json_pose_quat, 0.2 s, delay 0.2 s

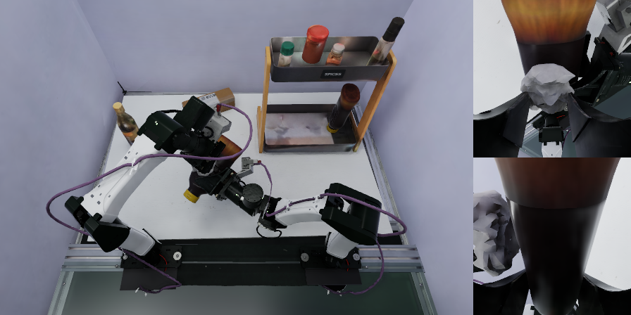R 201 123 190, 65 76 -1, 28 -24 -93, 55. L 226 113 265, 33 -32 -89, -67 -74 2, 49. Camera -161 19 949, 51 0 -86, 0 -100 0
{"right": {"position": [0.201, 0.123, 0.190], "rotation": [0.603, -0.699, 0.117, -0.365], "gripper": 0.055}, "left": {"position": [0.226, 0.113, 0.265], "rotation": [0.094, 0.907, -0.347, 0.218], "gripper": 0.049}}

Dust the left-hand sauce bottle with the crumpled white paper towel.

{"right": {"position": [0.206, 0.130, 0.185], "rotation": [0.594, -0.707, 0.115, -0.365], "gripper": 0.015}, "left": {"position": [0.237, 0.106, 0.256], "rotation": [0.095, 0.903, -0.334, 0.251], "gripper": 0.006}}
